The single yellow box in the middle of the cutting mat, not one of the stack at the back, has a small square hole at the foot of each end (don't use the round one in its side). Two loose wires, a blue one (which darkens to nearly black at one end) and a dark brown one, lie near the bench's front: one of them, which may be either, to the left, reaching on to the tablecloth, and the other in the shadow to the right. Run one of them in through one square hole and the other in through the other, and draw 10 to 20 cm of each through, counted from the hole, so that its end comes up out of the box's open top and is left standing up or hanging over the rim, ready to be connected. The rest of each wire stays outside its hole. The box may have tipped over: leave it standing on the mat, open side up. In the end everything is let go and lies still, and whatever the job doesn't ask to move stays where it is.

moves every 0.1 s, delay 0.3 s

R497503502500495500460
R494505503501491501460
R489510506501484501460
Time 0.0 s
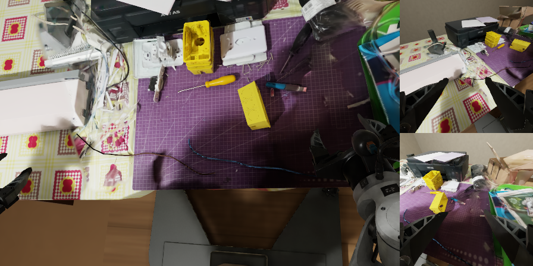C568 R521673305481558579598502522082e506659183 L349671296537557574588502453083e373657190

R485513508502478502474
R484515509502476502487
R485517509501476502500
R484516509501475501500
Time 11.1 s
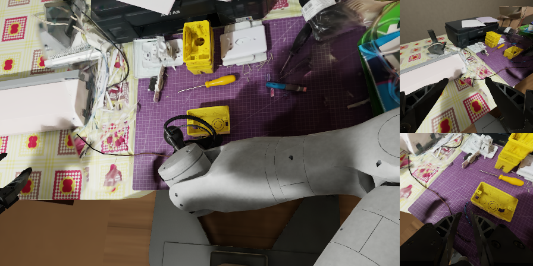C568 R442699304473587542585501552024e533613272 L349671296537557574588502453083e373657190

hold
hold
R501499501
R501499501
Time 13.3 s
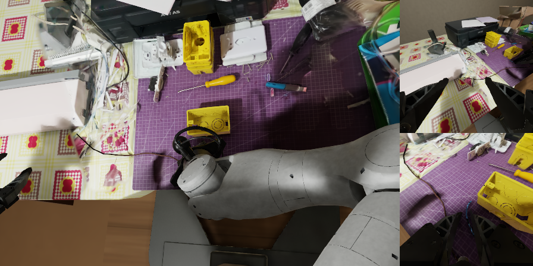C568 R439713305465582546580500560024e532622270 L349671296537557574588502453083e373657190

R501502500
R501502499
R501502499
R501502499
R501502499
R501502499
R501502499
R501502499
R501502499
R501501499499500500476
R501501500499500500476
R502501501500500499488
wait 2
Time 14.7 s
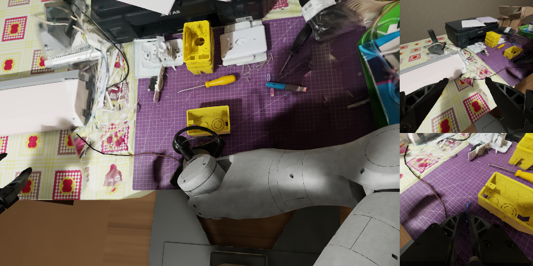C568 R439713305465581546580500560007e532622270 L349671296537557574588502453083e373657190

hold
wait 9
R506498499 L509503500499503501460
R510496498500498499498 L517506500499507502460
R520493496500495500498 L533510499498513503460e487486486
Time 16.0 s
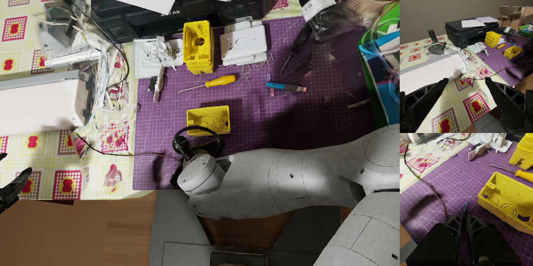C568 R439713305465582546580500560003e533622269 L349671296537557574588502453083e373656189

R527490495500493501498 L544514499497517504474e481482483
R536492497500491500498 L550518496496520505486
R540494499500490500498 L550517497496520505500
R543496502501490500498e533482467 L549516498497519505500e473484498
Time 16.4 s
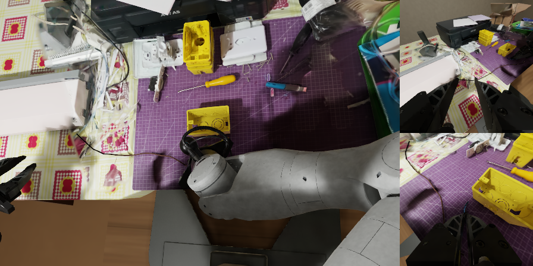C568 R443712304464582544578500563003e536620268 L356673296542558570584504446039e372655188

R542496502501490500498e530486465 L550515498497520505500e467482501
R535497506500486500498 L550518495496521506500
R529497512501482500498 L549516497497520506500
R524497518502479500498 L550514499497519505500
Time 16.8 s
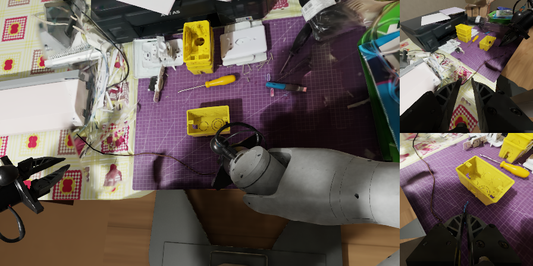C568 R461711302457582538566500575003e550611256 L378680295556565552564507423025e363649186

R520497519501476500498 L550514499497520504500e467493531
R516497522501475500498 L549513500498520505500e467493539
R515498524502475499498 L546516498497520506500
R510499526501475499498e482504524 L547514500498520505500
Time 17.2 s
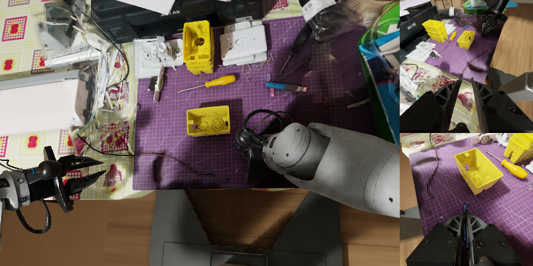C568 R472711304448582523542501591003e554605252 L398687293562571532540507409025e353647194

R506499528501475500498e476509527 L547514501498520505500
R499500529501477501498 L547513502498519505500
R498501527501478499498 L547512503498519505500e504508561
R491502518501487499498 L543510504499517504500e508506556
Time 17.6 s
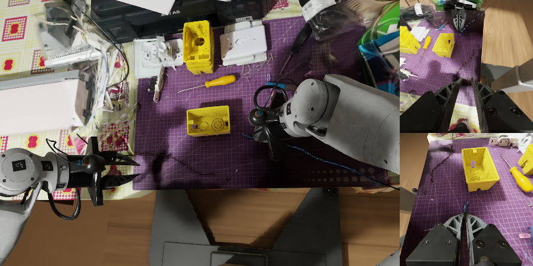C568 R477711312443582503506501600003e548604260 L417694291563577511513504401025e345647211

R486502509501496500498 L535509504499515504500
R487502500 L525505503500510502500
R489500500 L517502503500506501500
R494498501 L507501501e499495514
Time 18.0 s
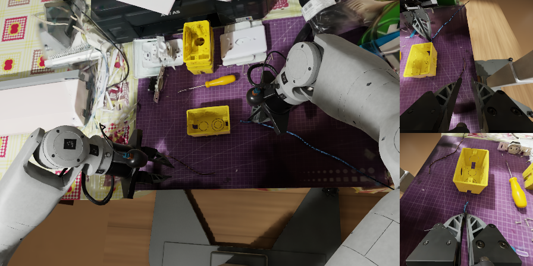C568 R476712320444582490483500598003e537608270 L434700290558581493487501401025e347650231

R495497500 L503500501e495494508
R496497500 L498501502
R496497500
R496497501
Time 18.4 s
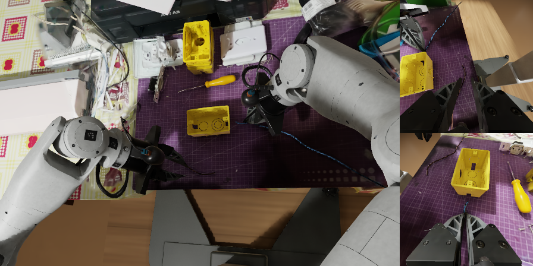C568 R474713320444582490482501598003e536609271 L440700290557581488480500402025e350651239

R496497501
R498498500
hold
hold
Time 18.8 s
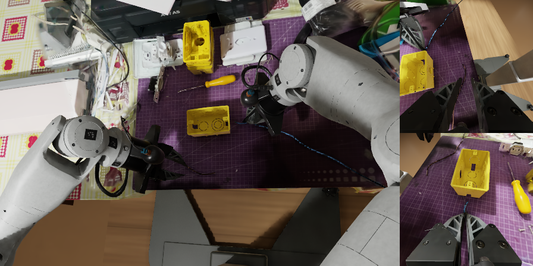C568 R473713320444582489482501598003e536609271 L440701291556582488480500402025e350651240

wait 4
R497500500 L505504499
R494499500 L510509498
R491499500 L515517497
R490499500 L517524497500501500500e509505505
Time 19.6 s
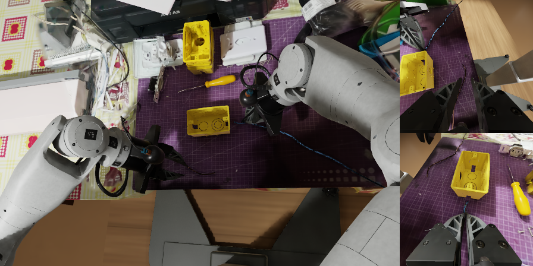C568 R473713320443582489482500598003e536608271 L440701291556582488480500402025e350651240

R491498500 L515522496e507504506
R493497501 L510517497
R491498502 L506511499
R488500501 L503508499
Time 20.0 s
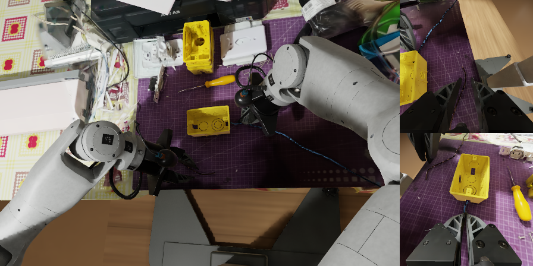C568 R470712320444582489482500598003e535608272 L445707290556582489480500402025e353653241

R489501501 L501505500
R492501500 L501504499
R496502499 L501502499
R499502499
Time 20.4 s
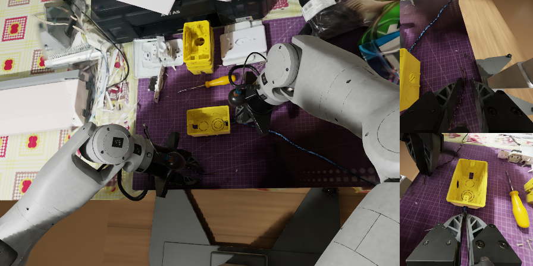C568 R466711321444582489482500598003e534608273 L447713290556582488479500402025e354654242

R499502499
R499502499
R499502499
hold
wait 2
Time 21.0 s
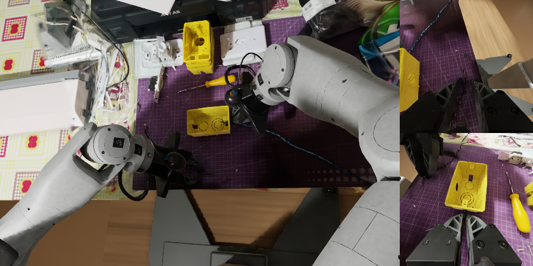C568 R465711321444582489482500598003e533608274 L447713290556582488479500402025e355654241

L500500500500501500475
L500500500500501500475
L500500500500500500488
hold
hold
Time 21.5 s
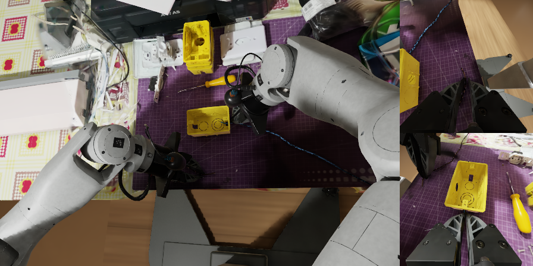C568 R465712321443582489482500598003e533609274 L448713290556582488479500402008e355654241

hold
L495497501
L490494503
L476492513
L466490521
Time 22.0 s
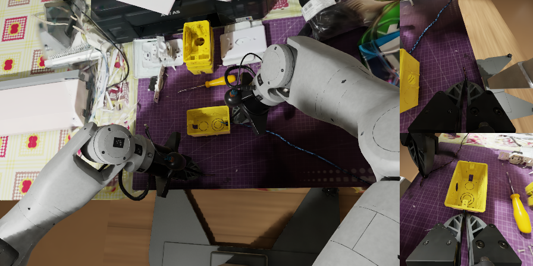C568 R465712321443582489482500598003e533609274 L448713290556582488479500402003e355654242

L458493530
L458496533501498500499
L469498540501496500499
L481498544501496500499e504493524
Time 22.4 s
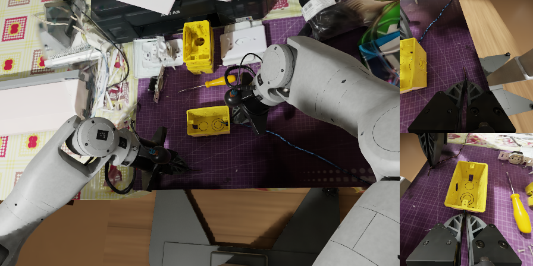C568 R465712321443582489482500598003e533609274 L438711294556582487478499402003e351651242

L495497548501496500499e511495532
L499498551501496500499
L509497535
L515498518
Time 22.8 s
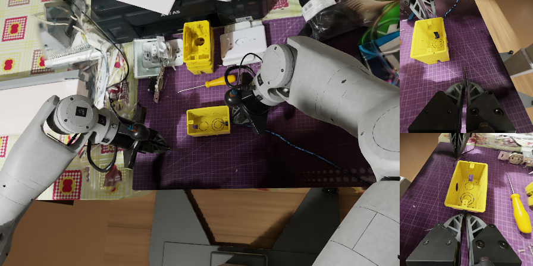C568 R465712321443582489482500598003e533609274 L427712309556582489483499402003e350648248

L515499506
L510499504
L505498503e498496505
L503498502e496495504
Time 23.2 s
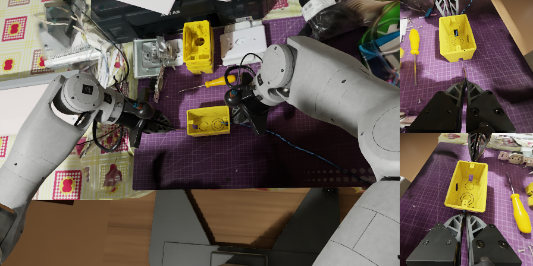C568 R465712321443582489482500598003e533609274 L430713320556582491485499401002e356648256

L499498502
L499497502
L499498502
L500498502
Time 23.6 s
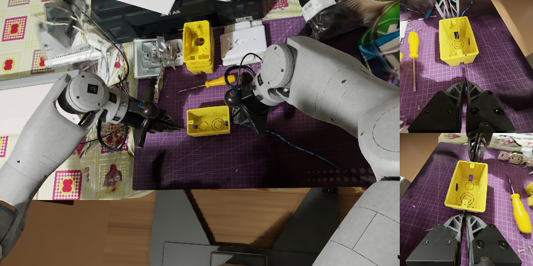C568 R465712321443582489482500598003e533609274 L432713320557582491485499401002e356647258

L501498502
L500498501
hold
hold
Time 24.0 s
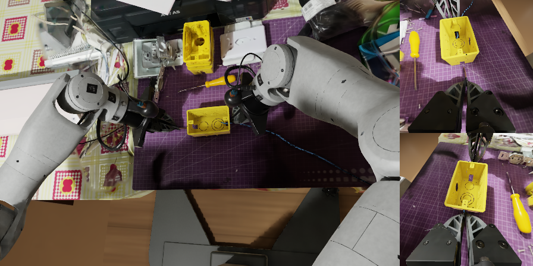C568 R465712321443582489482500598003e533609274 L432713320557582491485500401002e356647258

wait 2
L504500500
L507500500
L509499501
L510499501
L508498501
L507498500
L509499500e500496505
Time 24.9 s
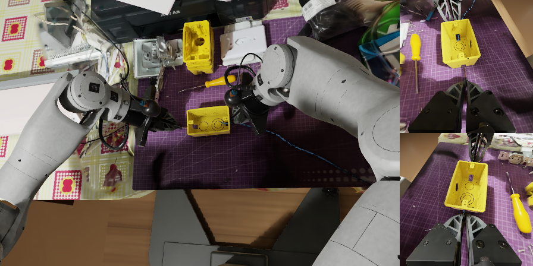C568 R465712321443582489482500598003e533609274 L433712320557582492485500401002e357647258

L514500500e502497507
L510501500
L507501500
L503502500
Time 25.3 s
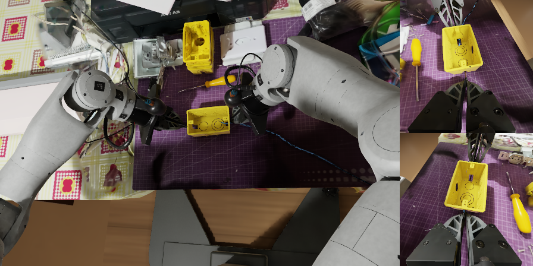C568 R465712321443582489482500598003e533609274 L437712321557582492486500401002e358647260

hold
hold
hold
hold
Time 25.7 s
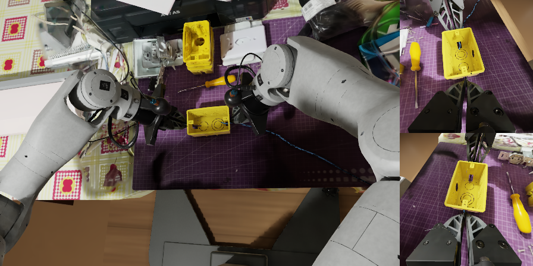C568 R465712321443582489482500598003e533609274 L440712321557582491485500401002e359647261

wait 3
R501500500500499500514 L500500500500500500514
R501499500500499500512 L500499500500500500513
R503493500500500500509 L499499500500500500509
R505486501
R508472503 L497493500
R509461503 L494487500
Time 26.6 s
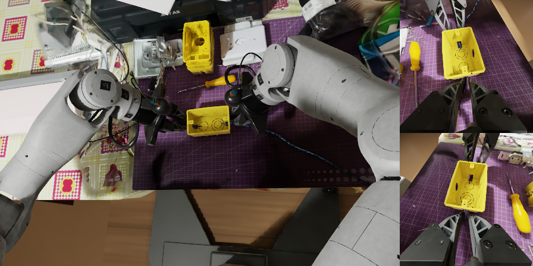C568 R465711321443582489481500598013e534608273 L440712321557582491485500401014e359647261

R498466502502506493500 L489482502500498499500
R486477499503511486500 L485480502500497499500
R471486492503508484500e493488506 L477482499500494497500e476489486
R466493493502506484500e481497514 L471484496500490495500e471489477
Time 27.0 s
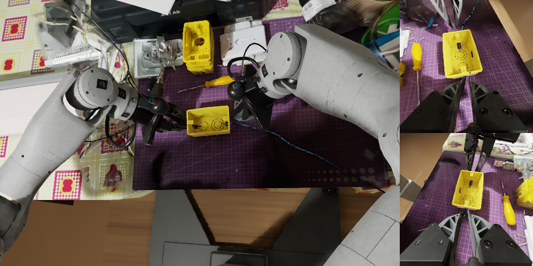C568 R468702321446583491484501599013e537602272 L438709320557582491485500401014e357646260

R460499494502502488500 L467489495500490497500
R463504495501499491500 L472490495500492497500
R475505497500499494500 L482493496500494497500
R484502500500500496500 L488496497500496498500
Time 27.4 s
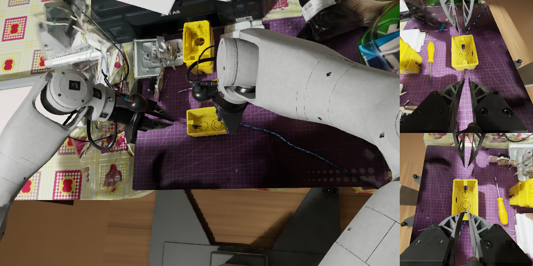C568 R460697321464593499498500600013e535597273 L431702321561579496494500400014e350643256

R494501501 L495498498
R496500500 L497499500
R500500501
hold
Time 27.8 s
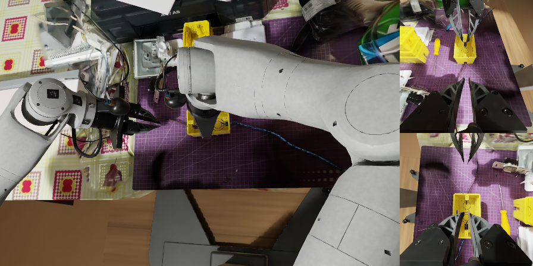C568 R449699319474597499497500600013e525598280 L423699319564576502503500400014e343641249

hold
R497506501
R495513502
R493521501
R494525500
R495525498
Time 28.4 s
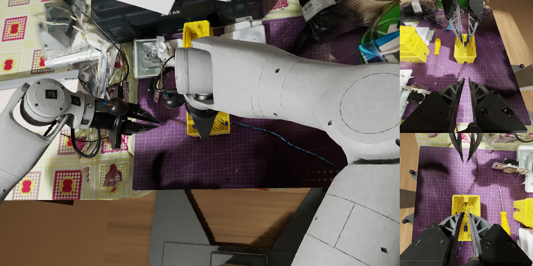C568 R449700320474597499497500600013e524599280 L423699320565576502503500400014e343640249

R496522498
R498515499
R499509499
R499505501
